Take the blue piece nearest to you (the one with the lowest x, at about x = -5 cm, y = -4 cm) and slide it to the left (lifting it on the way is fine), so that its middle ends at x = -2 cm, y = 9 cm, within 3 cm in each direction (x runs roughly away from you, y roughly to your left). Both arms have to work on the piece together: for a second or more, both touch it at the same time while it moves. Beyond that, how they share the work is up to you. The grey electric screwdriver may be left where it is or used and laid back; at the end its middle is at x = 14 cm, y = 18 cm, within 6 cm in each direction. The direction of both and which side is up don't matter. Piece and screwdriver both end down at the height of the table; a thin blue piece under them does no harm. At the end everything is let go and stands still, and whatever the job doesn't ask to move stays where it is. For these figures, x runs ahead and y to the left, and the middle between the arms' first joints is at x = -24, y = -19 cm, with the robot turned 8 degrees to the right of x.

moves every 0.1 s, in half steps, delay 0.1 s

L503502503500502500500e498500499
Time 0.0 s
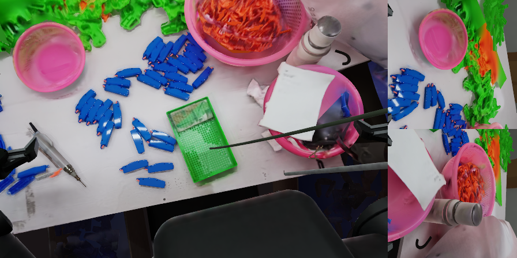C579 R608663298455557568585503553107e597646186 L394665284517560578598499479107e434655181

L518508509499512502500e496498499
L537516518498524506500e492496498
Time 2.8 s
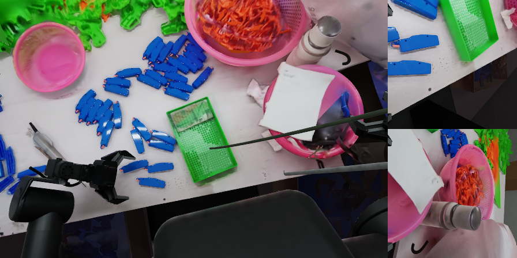C579 R603665302452556568583503556107e597647188 L459706254570571491487500401107e420646178

R424524546505486505500e506512526
R409526549505484505500e506514531
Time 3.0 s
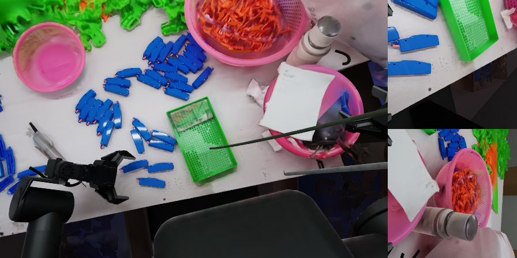C579 R596668306448554567580503559107e598648190 L459706254570571491487500401107e420646178

R394526549507482506500e506514533
R379530545506480508500e506514533
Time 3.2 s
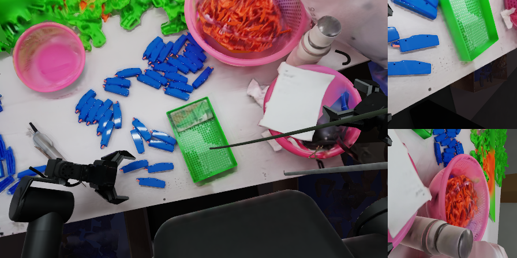C579 R586671311444551565577503564107e598649194 L459706254570571491487500401107e420646178

R366530539506480508500e505514536
R354528530509478506500e505514536
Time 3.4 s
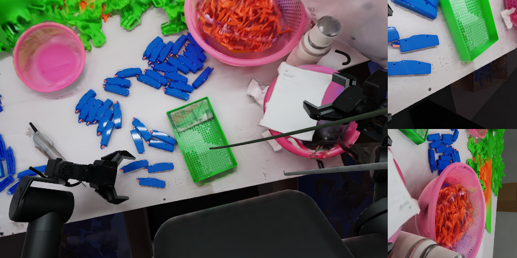C579 R573674316439548562572503569107e599651197 L459706254570571491487500401107e420646178

R345530517509476506500e504512538
R338532503505474505500e504512540
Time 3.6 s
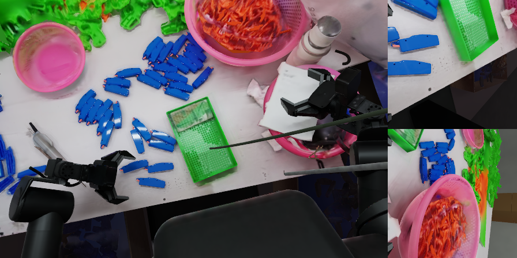C579 R553678318431544558565502576107e599652202 L459706254570571491487500401107e420646178

R333532490505474505500e505512543
R333528475507474506500e506510541
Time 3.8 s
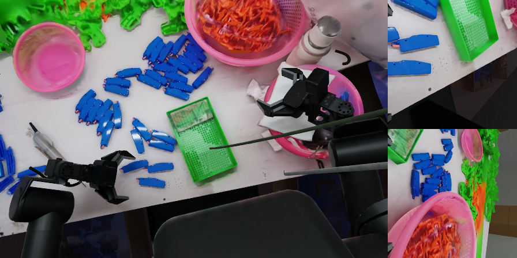C579 R541680318427543554560501580107e600653204 L459706254570571491487500401107e420646178

R338532454503474505500e505508536
R344534439503474505500e505506536
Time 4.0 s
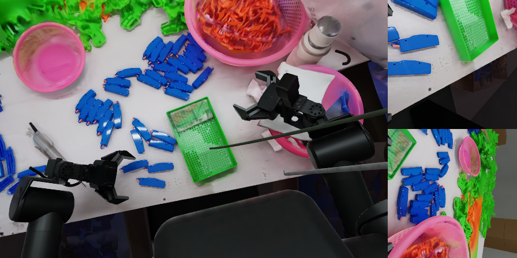C579 R525683314422540548553501585107e600654208 L459706254570571491487500401107e420646178

R352536424503474503500e505504534
R367538409502474501500e506502531
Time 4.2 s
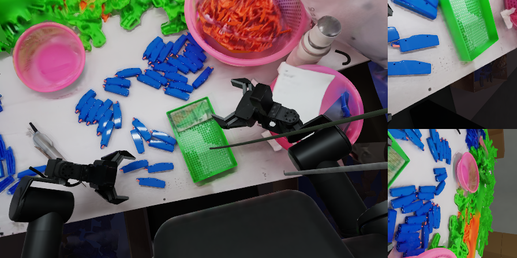C579 R506687304417538540544500590107e601654212 L459706254570571491487500401107e420646178

R382538399502476501500e509502529
R396540390500478500500e509500527
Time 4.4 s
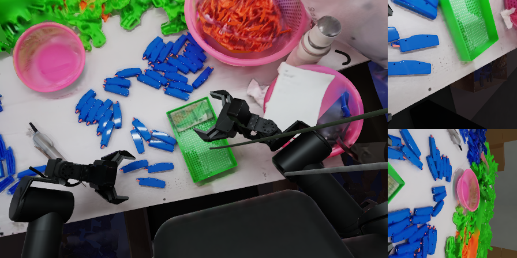C579 R495691294414538534537499593107e602654215 L459706254570571491487500401107e420646178

R412542384500478500500e510498525
R429540382500480500500e510498523
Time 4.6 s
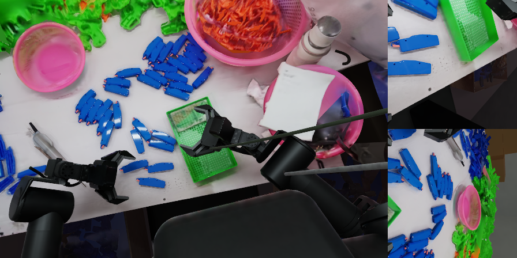C579 R488694286412537530532499595107e603654217 L459706254570571491487500401107e420646178

R447542385499482498500e510498519
R460538390499482496500e510498517
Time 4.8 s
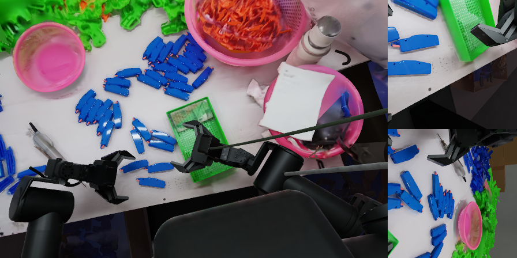C579 R481699271411539523525499597107e604654219 L459706254570571491487500401107e420646178

R472534400499484496500e508496517
R482530411499486498500e509496515
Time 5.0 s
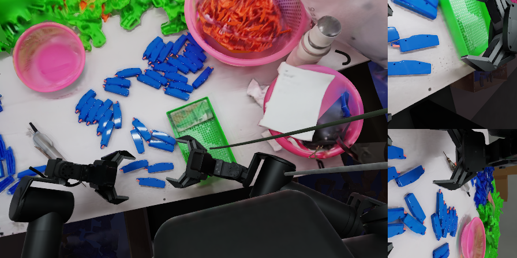C579 R479701264410539519521499598107e604654220 L459706254570571491487500401107e420646178

R491528425499490498500e507496512
R497524441501492498500e506496510
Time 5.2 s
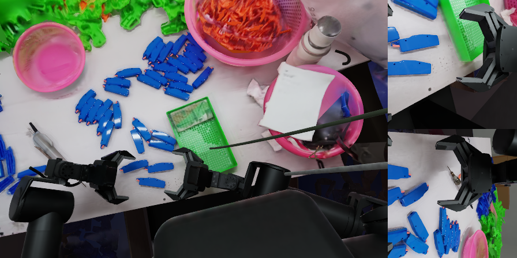C579 R478705254410540515517500599107e605653222 L459706254570571491487500401107e420646178

R499516456501494498500e504498507
R501510473e503498505
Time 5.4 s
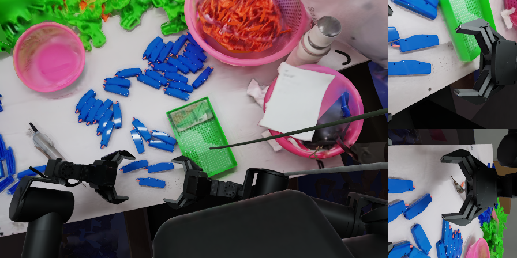C579 R478706251410540514515500599107e606653222 L459706254570571491487500401107e420646178

R501504490e501500502
hold
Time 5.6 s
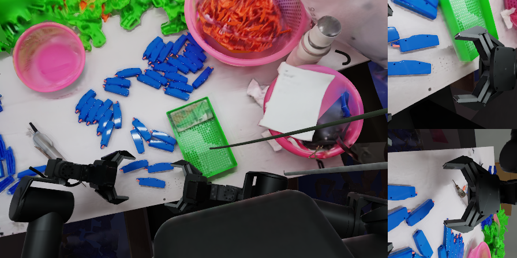C579 R478706250410541514515500599107e606653222 L459706254570571491487500401107e420646178

hold
hold
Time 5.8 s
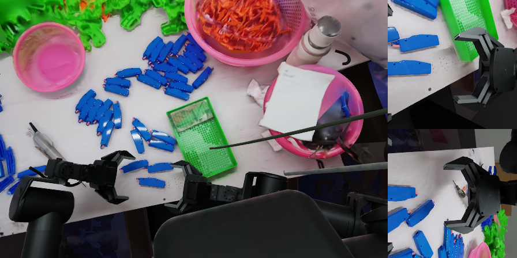C579 R478706250410541514515500599107e606653222 L459706254570571491487500401107e420646178

hold
R498506501500498494460 L505506497500500500460
R492508500497498489460 L510512494500500500460
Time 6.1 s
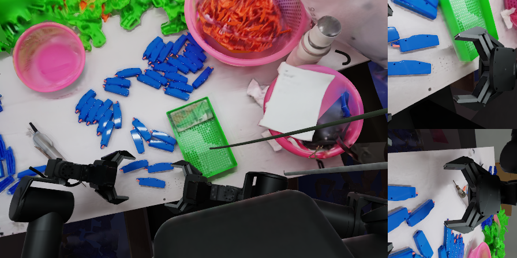C579 R478708250411543513515499599100e606653223 L459706253570571490487500401099e421646178

R488498499498500493460 L509510496502500501460
R488496499499500496465 L509510496502500501463e485492502
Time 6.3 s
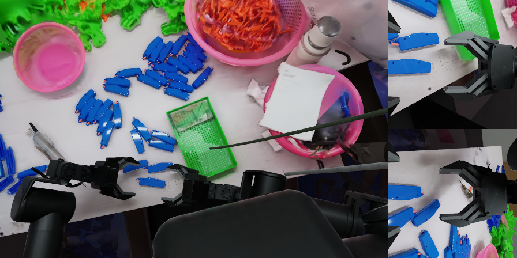C579 R477708250412546513514500599067e605654223 L460707253570571490487500401067e420646178

R490502499498500491478 L509512496500500500476e484490504
R489500501500500492489 L508512494498502499487
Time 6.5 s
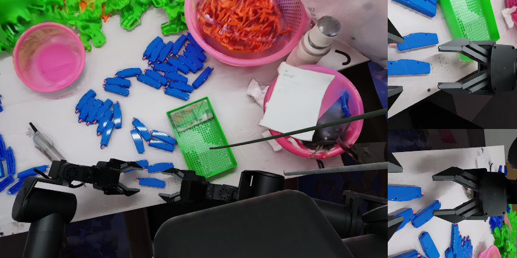C579 R477709250414550512514500599048e604654223 L461709252570571490486500401046e419645178

R487498501500500494500 L509512498
R490502499498500493500 L506512502
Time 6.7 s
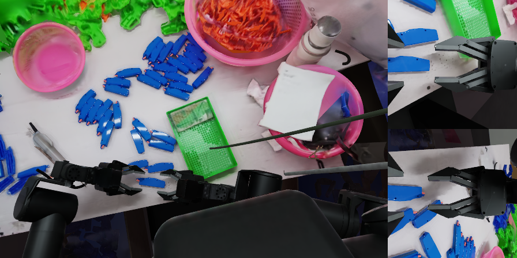C579 R476710250416552512514500599046e602655223 L462710252570571490486499401043e419645178

R490498499499500496500 L506512500
R492498498499500496500 L506508502
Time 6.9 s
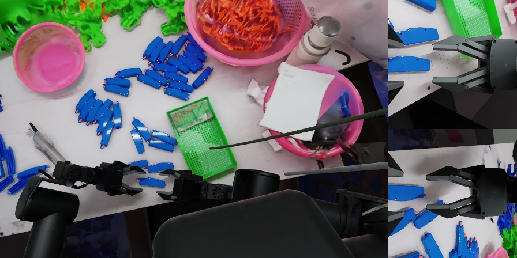C579 R476710250417555512514500599046e601655224 L462711252570571490486499401043e419646178

R492500498 L504508501
R492498500501500498500 L503508503
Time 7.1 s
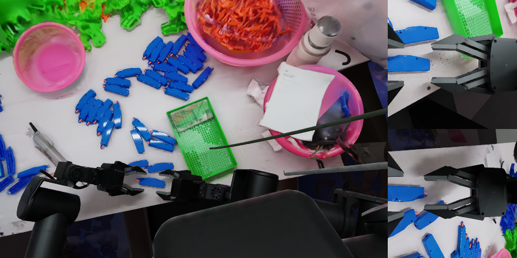C579 R475710250418556512514500599046e600656224 L462712251570571490486499401043e420646178

R494500500 L504508501
R494500500499500498500 L504508501
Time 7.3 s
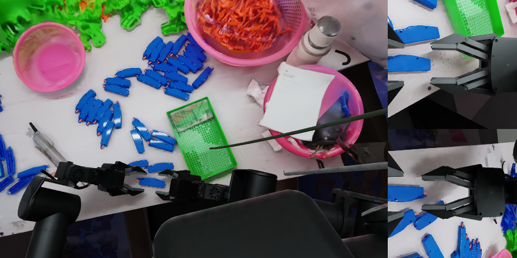C579 R475710250418556512514500599046e600656224 L463713251570571490486499401043e420646178

R494500500 L504508501
R492498500 L503506503
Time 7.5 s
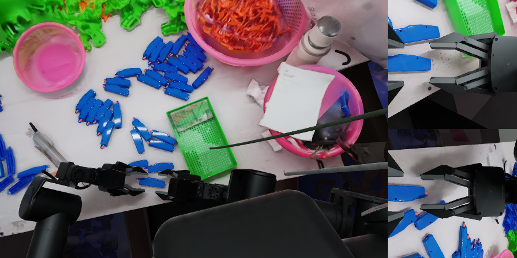C579 R475711250419557512515500599046e599656224 L463713251570571490486499401043e420646178

R494500498 L501506502
R497504497 L501508502
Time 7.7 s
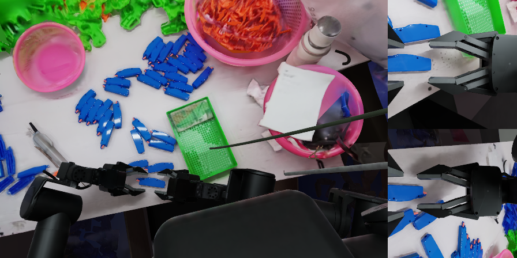C579 R474711250419557512515500599046e599656224 L463714251570571490486499401043e420646179

R497504497 L501508502
R494502498 L503508503
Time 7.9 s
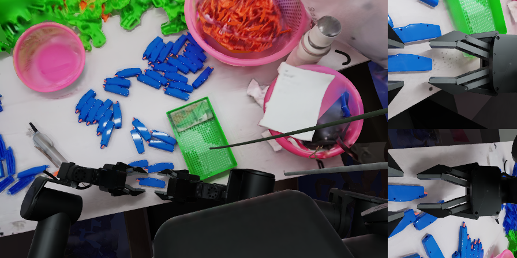C579 R474712250419557512515500599046e599656224 L463715251570570490486499401043e420647179

R494502498 L501508502
R494502498 L501508502
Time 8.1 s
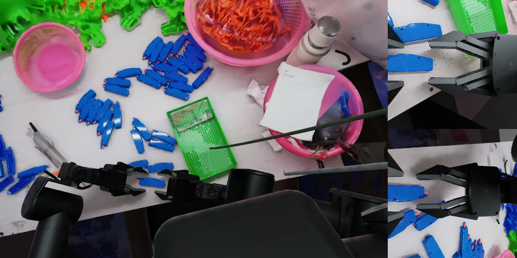C579 R474712250419557512515500599046e599656224 L463716251570571490486499401043e421647179

R497500497 L501504502
R496498499 L501500502
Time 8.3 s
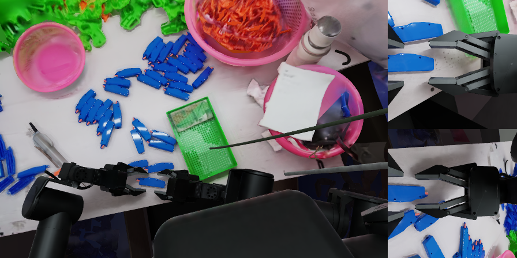C579 R474712250419557512515500599046e598657224 L463716251570571490486499401043e421647179

R496498499 L501500504
R496498499
R499498498
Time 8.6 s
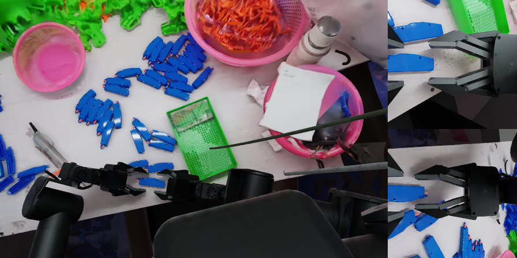C579 R474712250419557512515500599046e598657224 L463716251570571490486500401043e421647179

R499498498
hold
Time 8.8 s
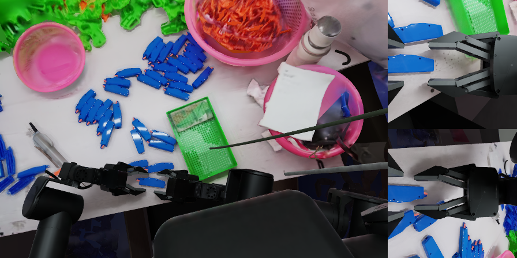C579 R473712250419557512514500599046e598657224 L463716252570571490486500401043e421647179

hold
L500500500500500500471
L500500500500500500471
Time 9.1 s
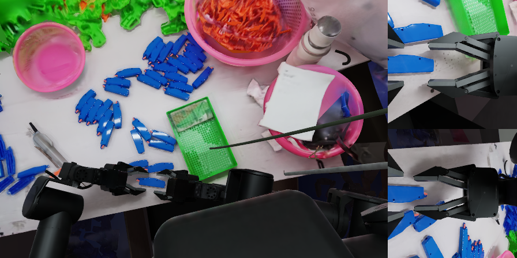C579 R473712250419557512514500599046e598657224 L463716252570571490486500401033e421647179

L500498500500500500480
L500498500500500500489
